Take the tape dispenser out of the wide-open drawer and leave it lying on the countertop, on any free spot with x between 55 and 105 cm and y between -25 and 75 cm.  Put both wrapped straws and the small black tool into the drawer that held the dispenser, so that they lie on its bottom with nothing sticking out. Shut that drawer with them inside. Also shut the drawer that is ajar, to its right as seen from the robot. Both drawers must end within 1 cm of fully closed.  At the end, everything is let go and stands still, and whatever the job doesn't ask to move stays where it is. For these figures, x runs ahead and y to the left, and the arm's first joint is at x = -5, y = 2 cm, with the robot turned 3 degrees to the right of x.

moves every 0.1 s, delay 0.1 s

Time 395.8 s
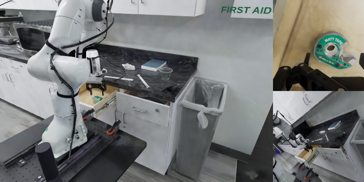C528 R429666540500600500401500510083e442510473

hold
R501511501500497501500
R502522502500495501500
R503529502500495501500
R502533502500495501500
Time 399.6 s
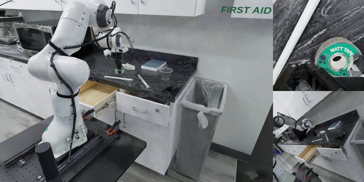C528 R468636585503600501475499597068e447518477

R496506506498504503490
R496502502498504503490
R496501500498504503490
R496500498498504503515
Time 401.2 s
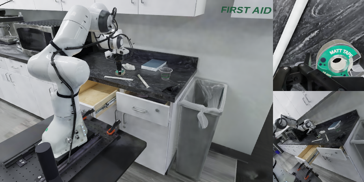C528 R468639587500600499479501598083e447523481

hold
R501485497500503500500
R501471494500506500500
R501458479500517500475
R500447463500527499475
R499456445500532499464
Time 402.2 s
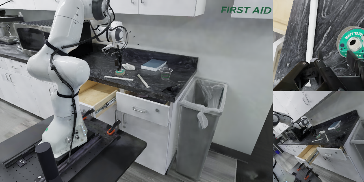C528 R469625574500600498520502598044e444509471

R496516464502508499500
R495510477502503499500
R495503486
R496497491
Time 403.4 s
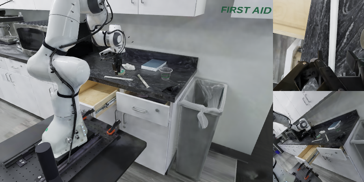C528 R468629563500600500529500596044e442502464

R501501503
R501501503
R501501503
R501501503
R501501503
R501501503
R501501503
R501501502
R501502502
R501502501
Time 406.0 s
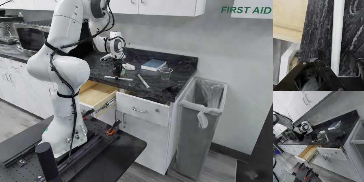C528 R468640563500600498529502596044e444507470

R501499501502500500460
R501499500502500500460
R501500499501500500469
R500501497500500500479
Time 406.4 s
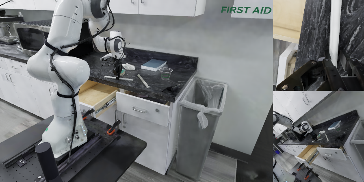C528 R468640564500600500529500596016e444507470

R500501496500500500489
R500501496
R500501496
R495486495
R490470494
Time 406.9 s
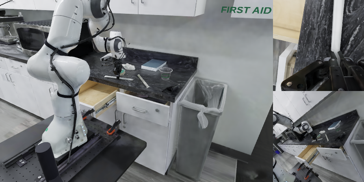C528 R468640564500600500529500596005e443506469

R471453489500501500496
R453438485500502500496
R432438478499504501496
R420444473499505501496
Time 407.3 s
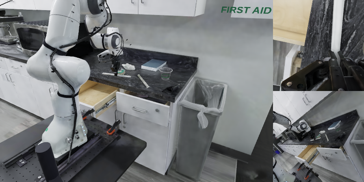C528 R462631563501600501530499595005e440502465

R414465469499507501496
R414484467498507500496
R422513469498508500496
R432534473499508500496
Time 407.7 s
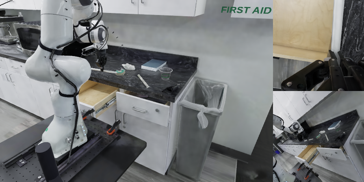C528 R433622555500600499537501593005e431494456

R449555482500508500496
R462569488501508500496
R475580496501508500496
R483586502501508500496
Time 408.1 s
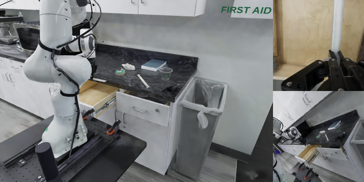C528 R419640548499600499544501590005e427498461

R490584508500507499496
R494580513500505499496
R496568518501503499496
R497559521
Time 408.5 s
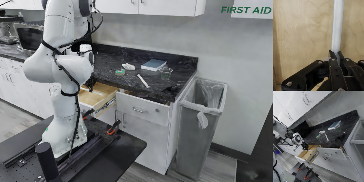C528 R417661546499600498549502587005e426507472

R497543520
R498530519
R498518517
R498510516
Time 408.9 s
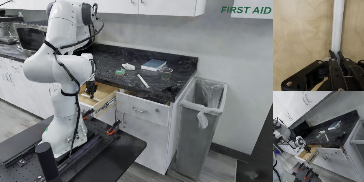C528 R417675547499600499549502587005e425517480

R498506515
R498504513
R498503510501501499524
R498503507501501499524
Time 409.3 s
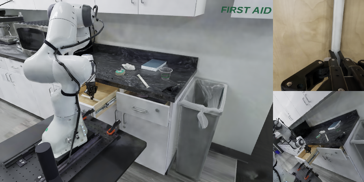C528 R417676548499600499549501587006e425519481

R498503507501500499521
R498502508501500499512
R498502508
R499501508
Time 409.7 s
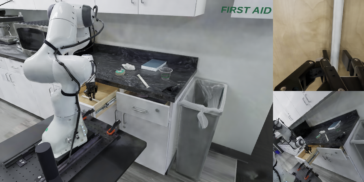C528 R417677548499600499550501587028e424519481

R499501508
R498501508
R498501508
R498501507
R499502505
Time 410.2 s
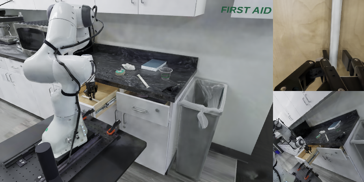C528 R416677549500600500550500587028e424520481

R501502502
hold
hold
hold
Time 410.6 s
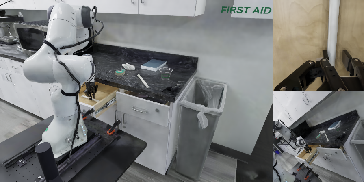C528 R416677550500600500550500587028e423520482

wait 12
R500480499
R500462499
R502435499
R503414496
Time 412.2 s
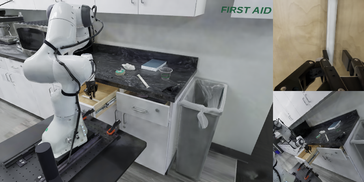C528 R417674551500600500550500587028e424518480

R509401493499507501500
R514396489499513501500
R526401487500520502500
R535408486500525502500
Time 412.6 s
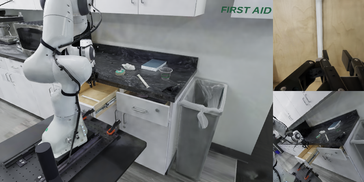C528 R421644553502600500557499582028e425502466

R551423486500529502506
R561435488500531502506
R571452491500532502512
R576464494500532503507
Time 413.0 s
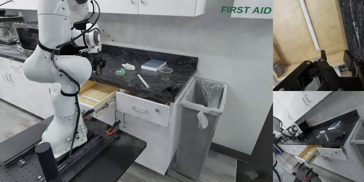C528 R440622551503600499579498562036e429492453

R580478497501531503508
R581487502501529503500
R582497504501523503500
R582504507500517503500
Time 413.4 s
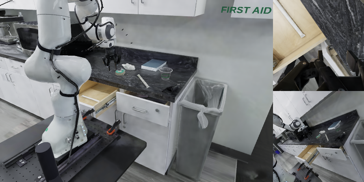C528 R467615549503600499593498537044e435491451

R583513511500510503500
R584520514500504503500
R580526515501501503500
R576529516
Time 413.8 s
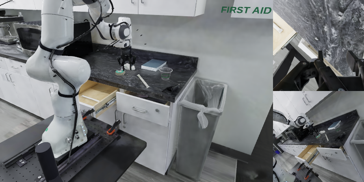C528 R494618548502600499596498527044e443495455

R564530516501499503500
R554529517501498502500
R538526517501498502500
R526524516501498502500
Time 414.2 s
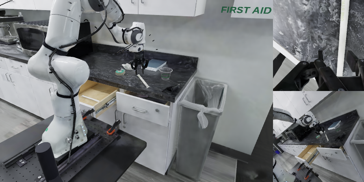C528 R512625548502600499596498527044e450503462

R513517515501498503500
R505511513501498503500
R500506512502498503500
R498503510502498503500
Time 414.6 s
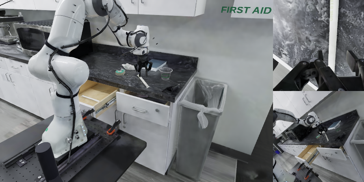C528 R516629549502600498596499527044e453507465

R498502509502498503500
R497503508502498502500
R499503507
R499503505
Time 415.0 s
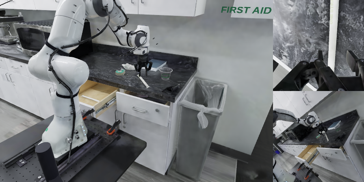C528 R516629551500600499596500528044e453507466

R500503503
hold
hold
hold
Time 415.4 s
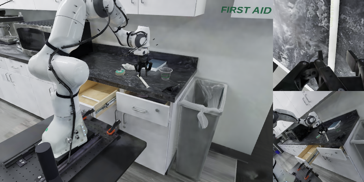C528 R516630552500600500596500529044e453508467

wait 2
R502512501
R505525502
R504531502
R504534502
R503524501
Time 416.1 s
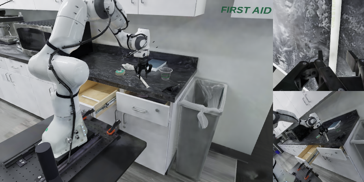C528 R516636551500600499596501529044e454510468

R502513500
R502504501
R501499502
R501499501501500500460
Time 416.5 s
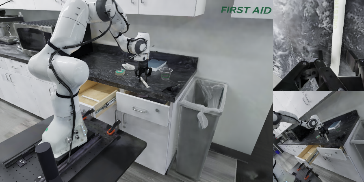C528 R516640551500600498596500529044e455513470

R501499501501500500460
R501500501501500500460
R501500500501500500469
R500501500501500500479
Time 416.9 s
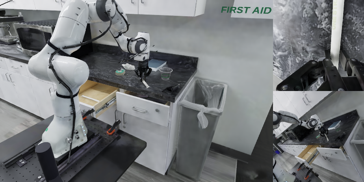C528 R516639551500600499596500529016e455513470

R500501499501500500489
hold
hold
R489488498
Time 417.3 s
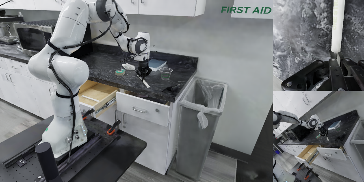C528 R517639551500600499596500529005e455512470

R478475497
R453466494500498501496
R430460490500496500496
R412464485499492500496
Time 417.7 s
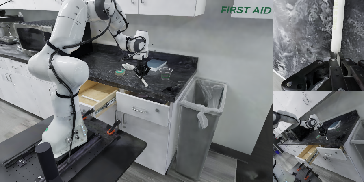C528 R512636553500600501595500531005e452510468

R403470481498490499496
R403479477498487498496
R406486475499485498496
R410494475499483498496
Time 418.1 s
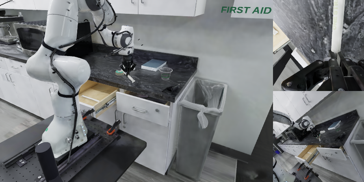C528 R480629552498600500590502544005e441499461

R413498475500482498496
R415503477500482497496
R416507478500481497496
R418513480500481497496
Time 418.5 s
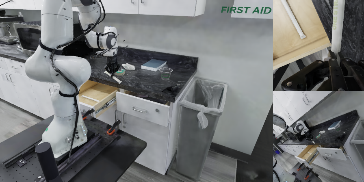C528 R456631548497600500581502559005e435495457

R420519482500481497496
R425529484501481497496
R429537486501482497496
R439552489501484497496
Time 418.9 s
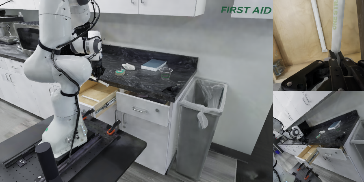C528 R430637544498600500566502575005e428495457

R448565492500485497496
R464573497500488497496
R475577502500490498496
R487571507500494498496
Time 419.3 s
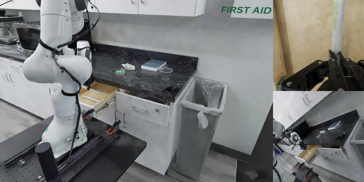C528 R413657540498600500553501585005e423503467

R494564510500496498496
R498547511500498498496
R500533511
R501520510
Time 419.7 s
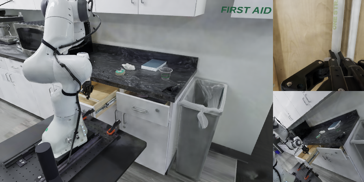C528 R411672540498600499551502586005e421513476

R501511509501498498496
R501506507501498498496
R502505506501498498496
R502504503500498498524
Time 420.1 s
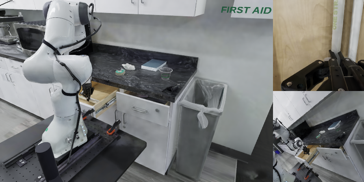C528 R411676541498600499551501586005e421516479

R502504500500498498524
R502503500500498498521
R502502501500498498512
R502502501500498498500
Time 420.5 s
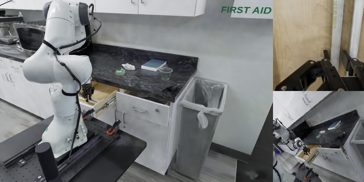C528 R411676541498600499551502586027e421517479

R502502501501498498500
R502502501500498498500
R502502501500498498500
R502501501
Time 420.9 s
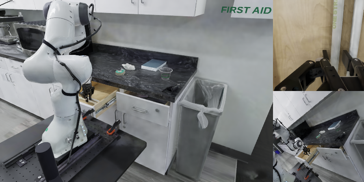C528 R411677541498600499551501586028e421517479

R502501501
hold
hold
hold
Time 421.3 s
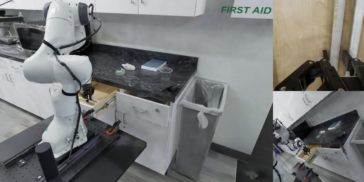C528 R412677541500600499549501587028e420517480

hold
hold
hold
hold
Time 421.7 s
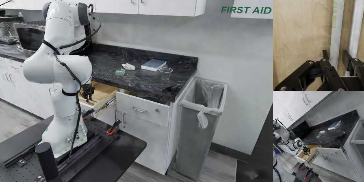C528 R411677541500600500550500587028e420517479

hold
R505483499
R509467498
R526448494500498500500
R542432489499495500500
R560428481499490500500
